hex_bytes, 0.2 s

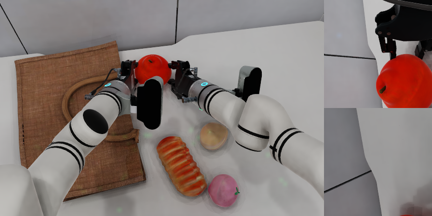R 25 741 467, -41 59 69, 0 76 -65, 35. L -68 728 461, 17 63 76, 0 77 -64, 35. Camera 782, 0 89 45, 100 0 0

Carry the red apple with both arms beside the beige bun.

8038058017FD8038087207FF7FD80580A8007F973D
